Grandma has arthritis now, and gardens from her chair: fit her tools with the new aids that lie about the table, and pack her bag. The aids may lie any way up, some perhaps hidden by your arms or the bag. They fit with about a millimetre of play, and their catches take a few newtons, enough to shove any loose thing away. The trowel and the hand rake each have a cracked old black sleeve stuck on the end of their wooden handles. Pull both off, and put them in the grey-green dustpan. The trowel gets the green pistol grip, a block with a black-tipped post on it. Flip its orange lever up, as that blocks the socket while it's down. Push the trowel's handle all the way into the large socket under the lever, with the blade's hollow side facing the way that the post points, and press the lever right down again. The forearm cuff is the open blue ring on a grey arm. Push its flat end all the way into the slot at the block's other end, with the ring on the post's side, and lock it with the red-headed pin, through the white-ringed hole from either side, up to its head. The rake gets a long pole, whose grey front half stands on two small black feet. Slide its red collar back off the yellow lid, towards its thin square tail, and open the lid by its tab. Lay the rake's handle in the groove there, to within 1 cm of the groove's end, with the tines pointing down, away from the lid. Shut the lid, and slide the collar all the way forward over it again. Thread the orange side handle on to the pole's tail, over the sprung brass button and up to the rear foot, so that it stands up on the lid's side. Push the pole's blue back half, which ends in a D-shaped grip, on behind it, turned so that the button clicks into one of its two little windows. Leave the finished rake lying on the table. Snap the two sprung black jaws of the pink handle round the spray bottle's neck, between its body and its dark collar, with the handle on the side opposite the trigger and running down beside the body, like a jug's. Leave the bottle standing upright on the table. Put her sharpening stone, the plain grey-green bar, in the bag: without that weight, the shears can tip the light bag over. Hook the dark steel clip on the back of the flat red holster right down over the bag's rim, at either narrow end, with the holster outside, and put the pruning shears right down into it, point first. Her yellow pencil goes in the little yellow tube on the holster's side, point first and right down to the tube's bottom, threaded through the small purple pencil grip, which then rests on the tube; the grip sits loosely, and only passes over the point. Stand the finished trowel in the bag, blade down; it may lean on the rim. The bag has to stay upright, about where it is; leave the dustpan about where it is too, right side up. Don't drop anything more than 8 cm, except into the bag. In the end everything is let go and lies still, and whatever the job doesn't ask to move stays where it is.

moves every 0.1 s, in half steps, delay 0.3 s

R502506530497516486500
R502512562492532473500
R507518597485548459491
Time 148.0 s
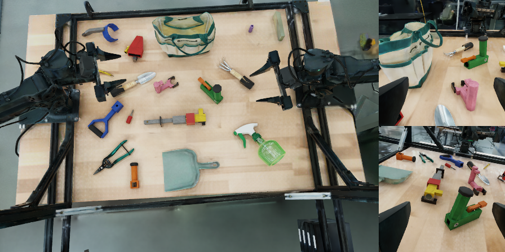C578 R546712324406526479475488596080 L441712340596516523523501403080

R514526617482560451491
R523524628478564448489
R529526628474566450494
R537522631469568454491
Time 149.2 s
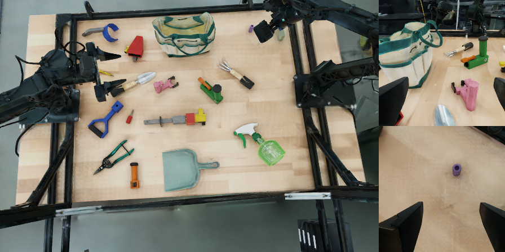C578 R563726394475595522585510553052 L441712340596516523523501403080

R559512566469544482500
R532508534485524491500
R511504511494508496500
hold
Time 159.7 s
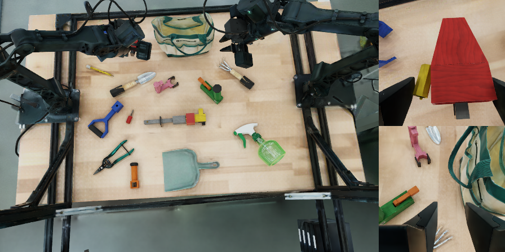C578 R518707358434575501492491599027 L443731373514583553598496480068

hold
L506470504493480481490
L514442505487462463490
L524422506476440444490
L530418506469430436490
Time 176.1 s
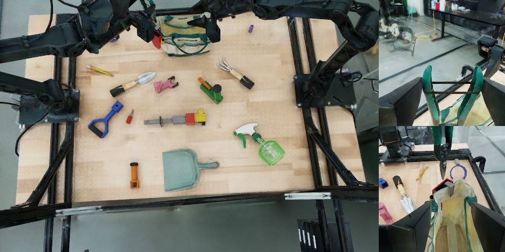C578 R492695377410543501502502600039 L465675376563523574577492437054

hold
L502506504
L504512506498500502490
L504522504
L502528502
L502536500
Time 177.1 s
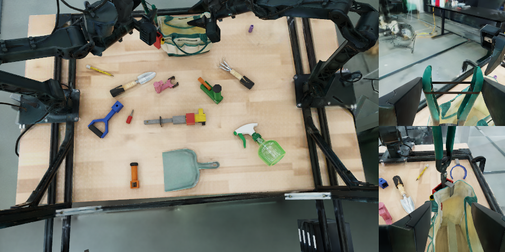C578 R492695377410543501502502600039 L466682376563524574577492437054

L502544500
L502538500
L500532500
L500526500
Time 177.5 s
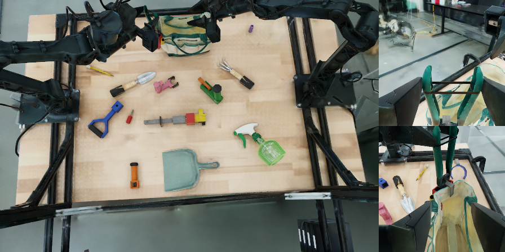C578 R492695377410543501502502600039 L467692376563525574577492437054

L500524500
L500520500
L500516500
L500510498500500500516
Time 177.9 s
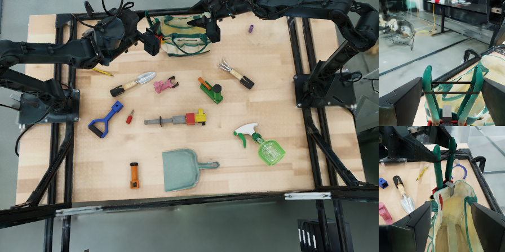C578 R492695377410543501502502600039 L467698376563524574577492437054

L500504500500500500516
L500504500500500500514
hold
hold
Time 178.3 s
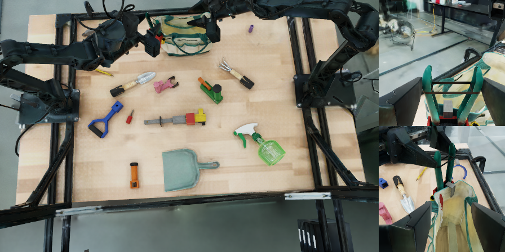C578 R492695377410544501502502600039 L467699376563524574577491437067

hold
hold
hold
hold
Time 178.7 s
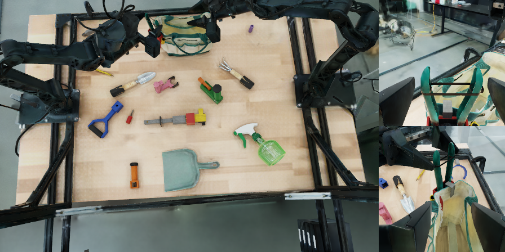C578 R492695377410544501502502600039 L467700376563524574577491437068

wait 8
R525496508491518491500 L491496487
R551492514479536480500 L480494474
R581500520474560472500 L453496456490496501500
R599510523472572470500 L430498445482492501500
R609532522478580472500 L410526465458476499493
R613548522484582475500 L402552491436462495493
R611564514495582480500 L402564501428450493489
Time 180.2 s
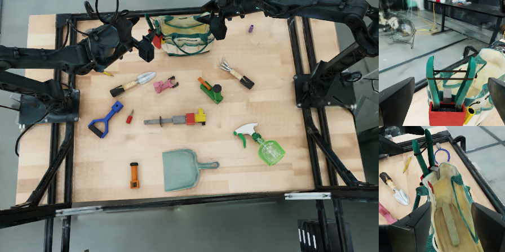C578 R503695380420557519531512594039 L460698370562527574578489439068

R613570514505582484500 L404560497432444493493
R608582510515576491496 L410556492438440494490
R604584509522570496500 L410556492440434494493
R594594505528558498500 L417556488444430496491
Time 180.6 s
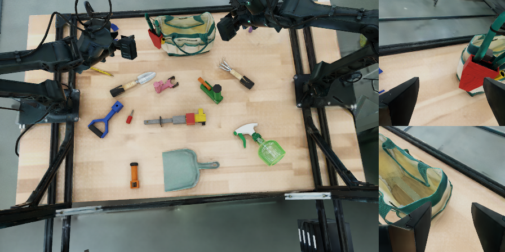C578 R528707385456571555582508557039 L439709368538560570592466479057

R584596502532550502500 L419554484448428496494
R566586499528536504500 L421552480454424499491
R550572500524526504500 L423552480456420501494
R526538500512512503500 L425550479460418505491
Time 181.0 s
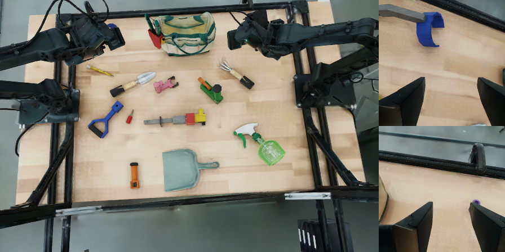C578 R548725387485559579598500518036 L421720366509584554587467537046

R508512501 L427548477463416507494
L441540478471430510493
L453532483477442508500
L477516490488470505500
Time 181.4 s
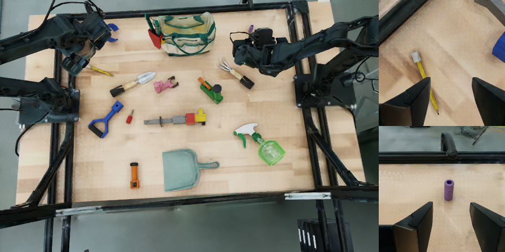C578 R555734386494550586600501507036 L407729363485594530557483581037

L492504497496488502500
hold
hold
hold
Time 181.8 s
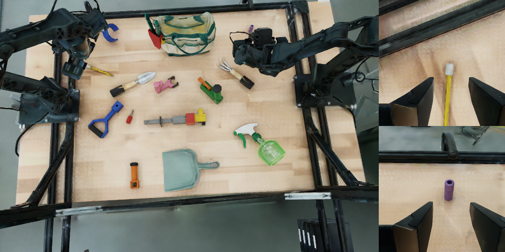C578 R555734386493550586600500508036 L399734360473596511527497596032

R501508516500498500500 L500518502502504500500
R500514530502494502500 L498534502502508500500
R501524544500492500500 L496550502502508500500
R500530550500492498500 L496556504502508498500
R497526548 L492554505
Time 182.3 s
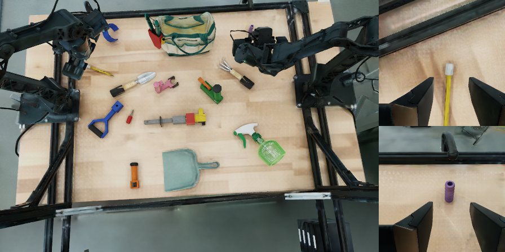C578 R554735388492550586600502508036 L398736360474596511528497596032

R497524540 L490546505
R496516526 L492530505
R499510516 L494520502
R500504506500500500464 L498508502500500502468
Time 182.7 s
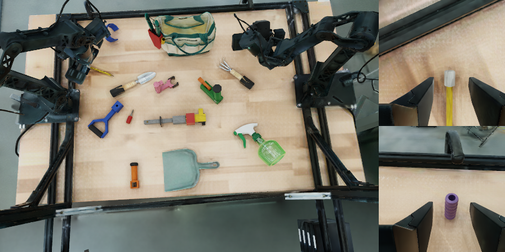C578 R554740398489550586599501512036 L397746361475596514533495594032

R502502502500500500464 L498504498500500502468
R500500500500500500477 L500502500500500500480
R500500500500500500490 L500502500500500500491
R500500500500500500491 L500502500500500500491
